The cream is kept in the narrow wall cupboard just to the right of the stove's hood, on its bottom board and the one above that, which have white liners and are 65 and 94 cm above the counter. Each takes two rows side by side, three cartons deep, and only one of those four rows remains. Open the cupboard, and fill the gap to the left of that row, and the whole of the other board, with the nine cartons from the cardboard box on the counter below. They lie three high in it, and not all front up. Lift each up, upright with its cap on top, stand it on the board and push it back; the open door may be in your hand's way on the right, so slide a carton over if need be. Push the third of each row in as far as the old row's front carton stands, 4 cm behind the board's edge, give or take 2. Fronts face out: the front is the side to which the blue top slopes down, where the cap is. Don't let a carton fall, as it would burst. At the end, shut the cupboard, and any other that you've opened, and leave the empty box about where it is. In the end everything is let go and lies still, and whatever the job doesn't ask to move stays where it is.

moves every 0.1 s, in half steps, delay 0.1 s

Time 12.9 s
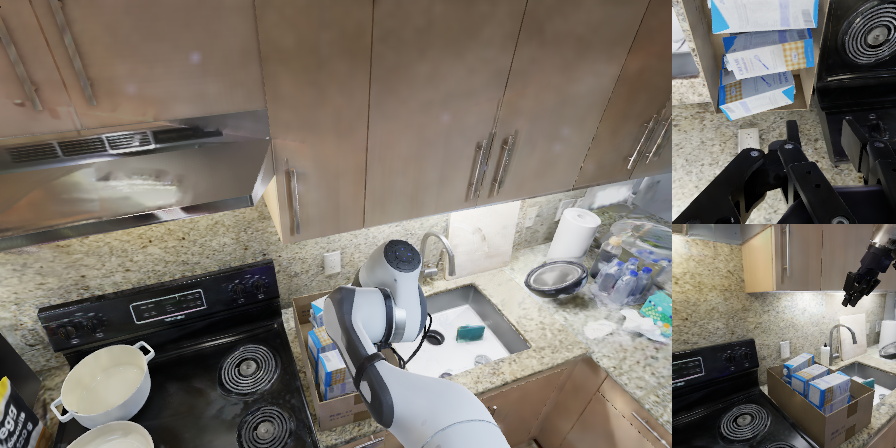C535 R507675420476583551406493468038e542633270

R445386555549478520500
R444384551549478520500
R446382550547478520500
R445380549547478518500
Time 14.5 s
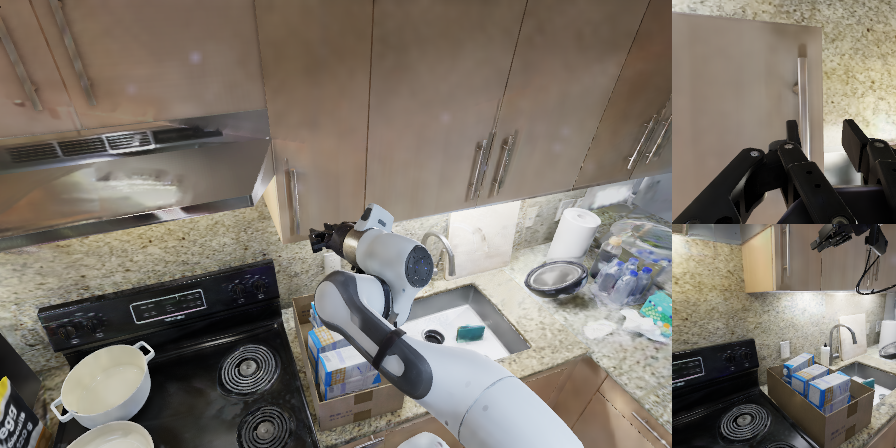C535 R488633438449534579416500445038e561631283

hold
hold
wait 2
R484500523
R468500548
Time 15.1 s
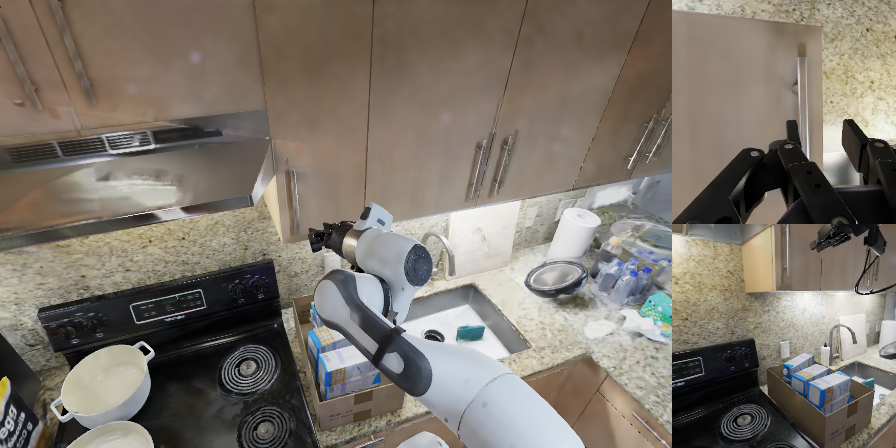C535 R487633439449534579416500445038e561630286

R461500561
R453502576
R452502580
R454500575
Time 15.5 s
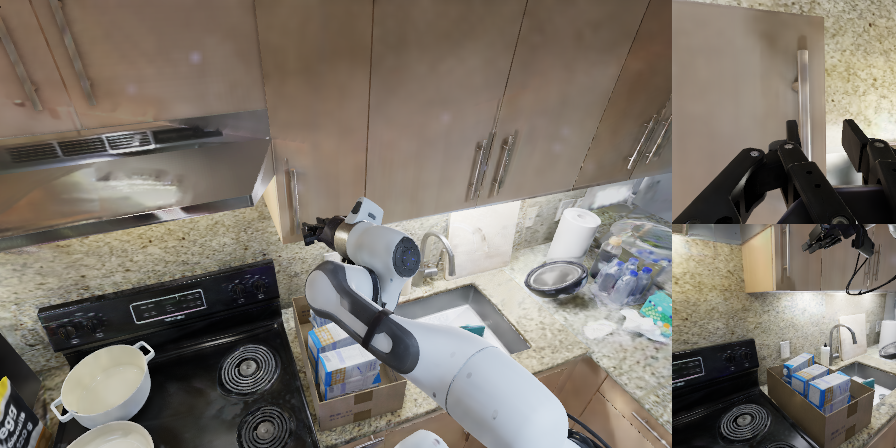C535 R481633447448534578417500445038e559625294

R459498568
R466498557
R474496547
R479496537
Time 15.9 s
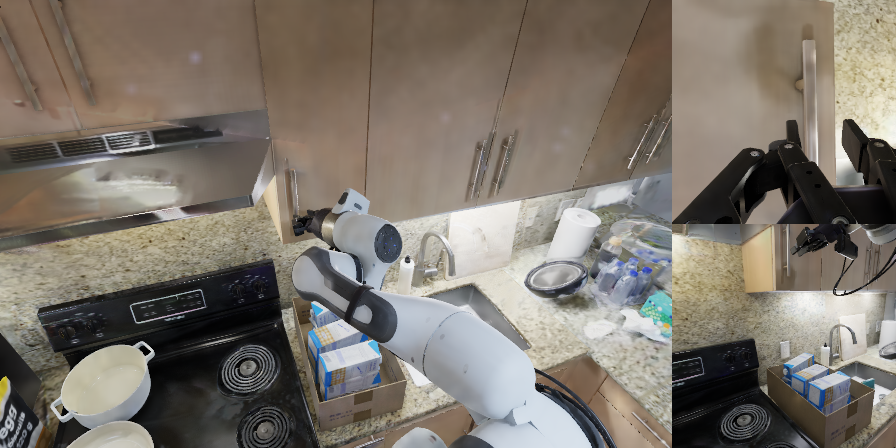C535 R475633456448534578416500445038e555621303

R489496526
R491496519
R490496517
R490498517
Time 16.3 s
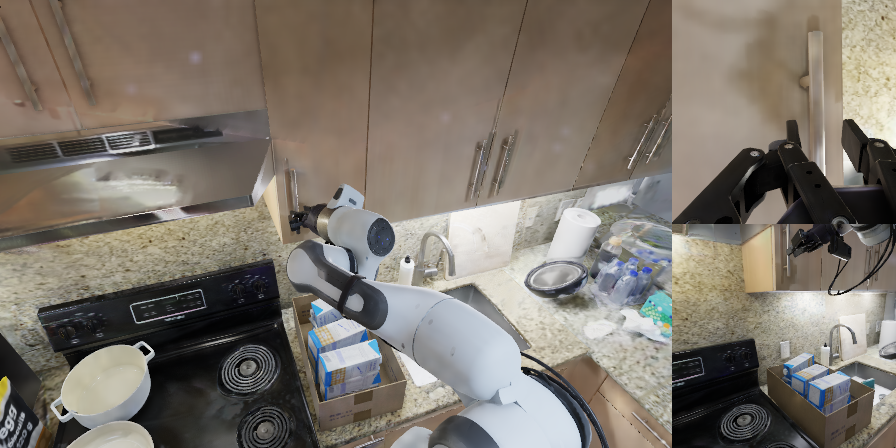C535 R474633459449534579416500445038e552619308

R488498518
R488500518
R491498513501500502462
R494498510501500502462
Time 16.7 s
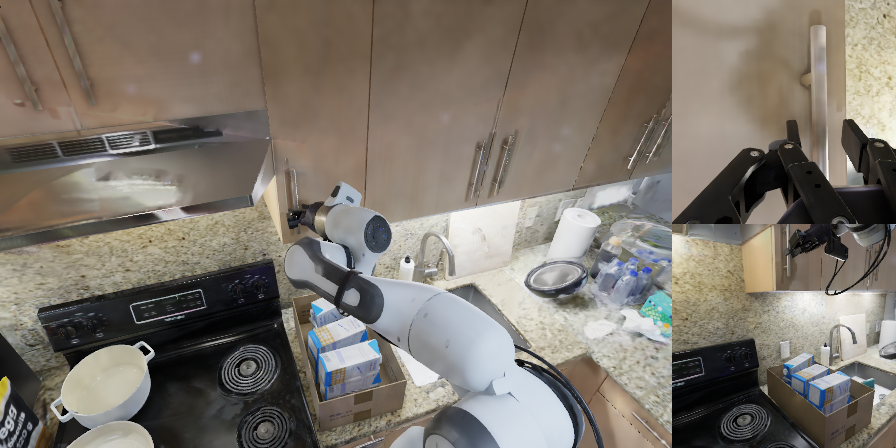C535 R472633461449534579416500445034e552618310

R497500505500500500466
R499500502500500500476
R499500502500500500486
R501500502500500500488
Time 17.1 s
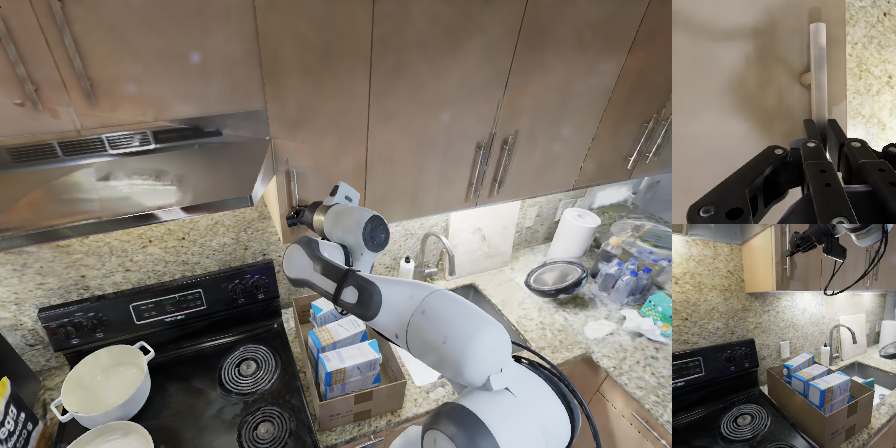C535 R472633462448534579416500445013e552618311

R501500502500500500487
R501500502500500500487
R509500487500496500490
R517500472500490500490
R535500447500482500490
R551500423500474500490
R549500428498478501490
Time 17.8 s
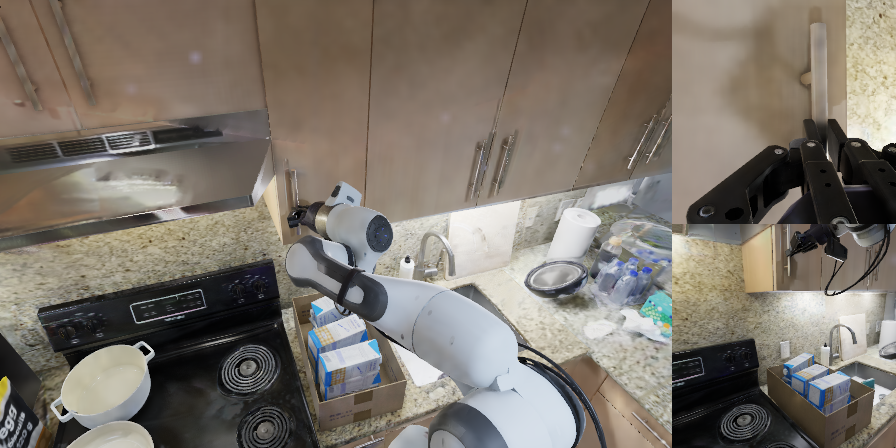C535 R473633459445534576419501441013e556620309

R563500420499476502490
R575500419499474502490
R571500428501478502490
R582500427501476502490
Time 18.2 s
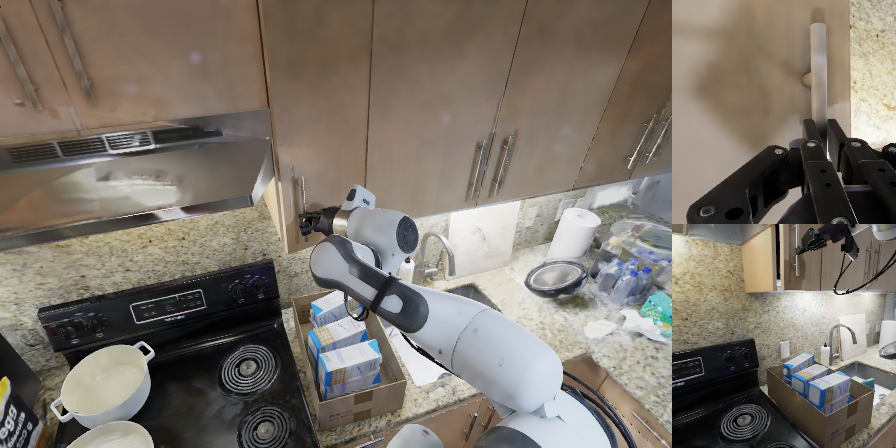C535 R479633450436535568427500431013e567627304

R592500429501476502490
R583500441501478502490
R593500445501478502490
R600500449502478501490
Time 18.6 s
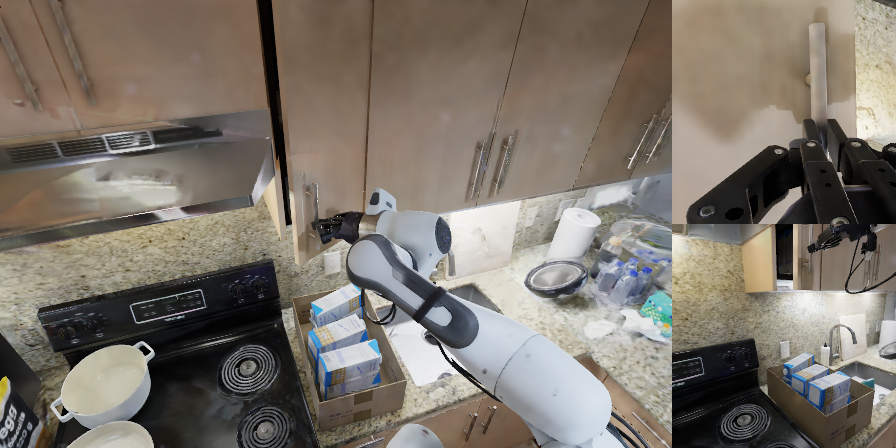C535 R488633442427535559437500423013e578636299

R591500460502482501490
R599500466500480500490
R604500471500478500490
R592500479499482498490
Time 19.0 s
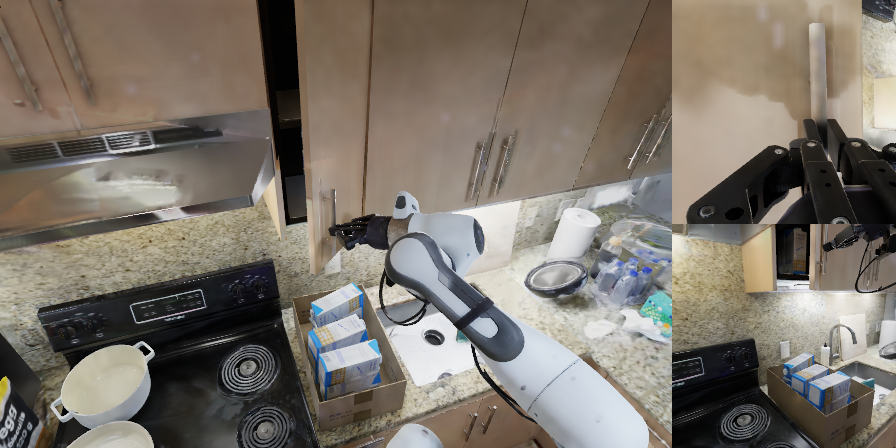C535 R499633436420533550446499416013e585644296

R598500485499480498490
R604500492499480498490
R593500497499482496490
R599500504499482496490
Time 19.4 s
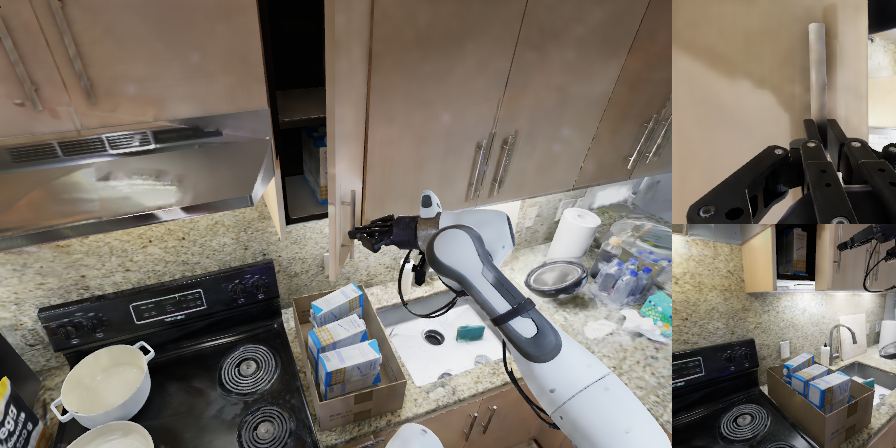C535 R511633434414533540457499410013e590649297

R605500510499480496490
R593500514499484496490
R600500522499482496490
R599500528501482496490
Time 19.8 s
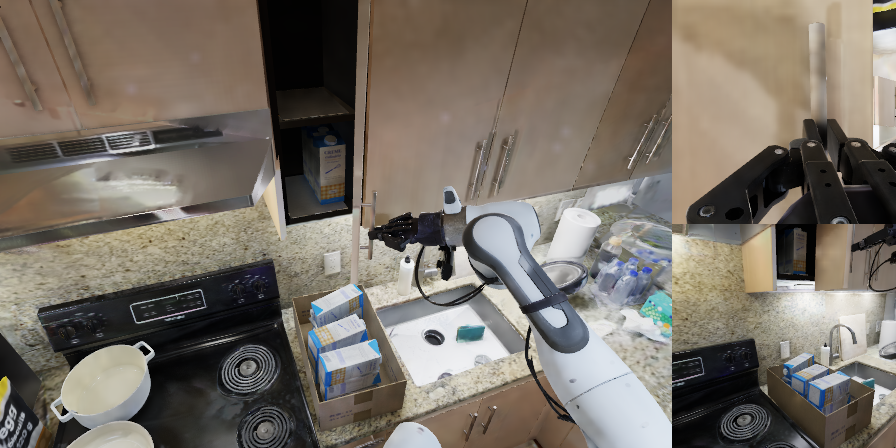C535 R522633434410532530468499405013e594653303

R592500531501484496490
R582500533498488494490
R572500534498490494490
R564500534498494494490
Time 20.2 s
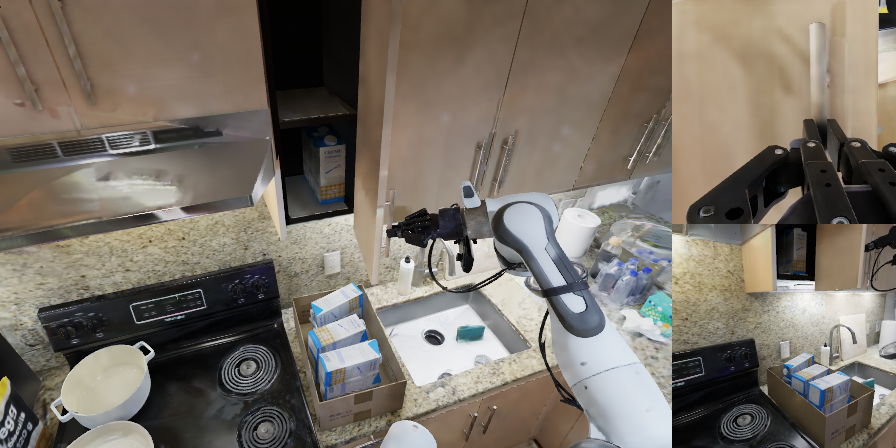C535 R532633436407531520479500402013e597654311

R555500532498496494490
R543500529498500494490
R539500529498500494490
R537500527498502492490
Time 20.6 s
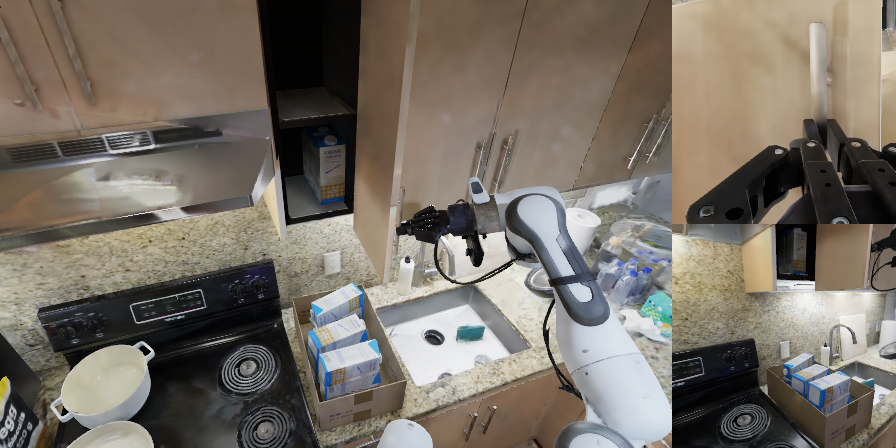C535 R537633438406531515484500401013e598655317

R535500530498502492490
R535500530498502492490
R535500530498502494490
R533500528498504494490
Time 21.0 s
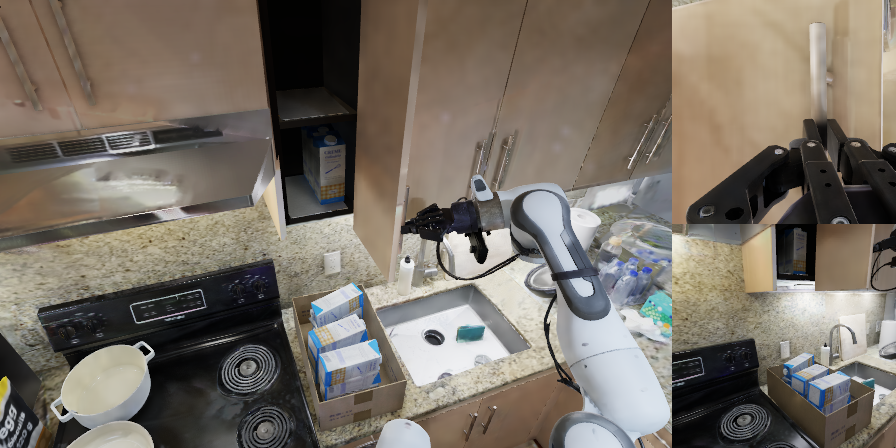C535 R539633439406531512487500401013e598656320

R526500526498506494490
R521502523500506492490
R518502520500506492490
R516502519498506492490
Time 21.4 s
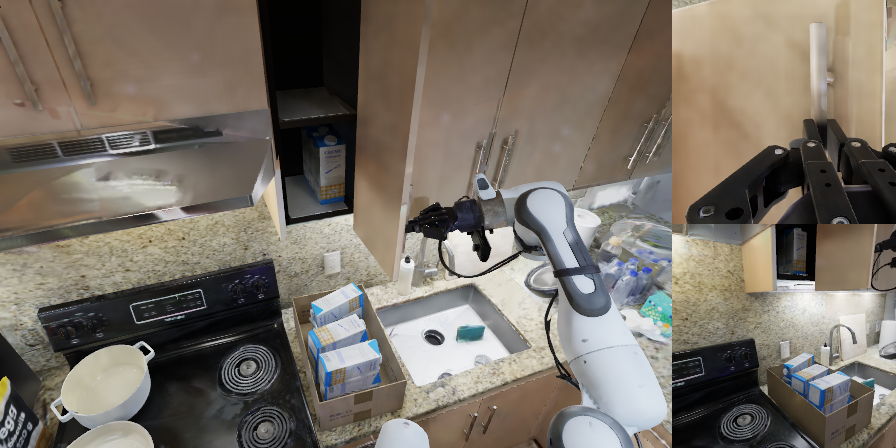C535 R541633440406531511488500401013e599656322

R514502519498506492490
R513502517498506494490
R513502517498506494490
R511502518498508494490
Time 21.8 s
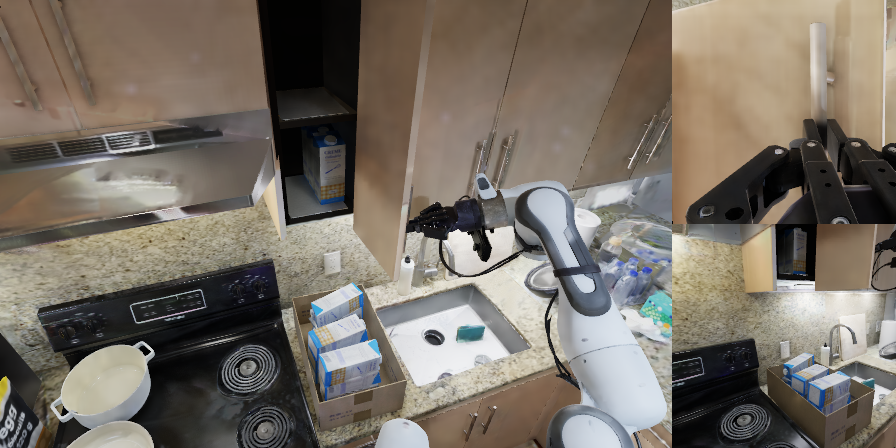C535 R541633440406531511488500401013e599656322

R513500517498506494520
R513500517498506494520
R544490510498508492519
R572480499498506492510
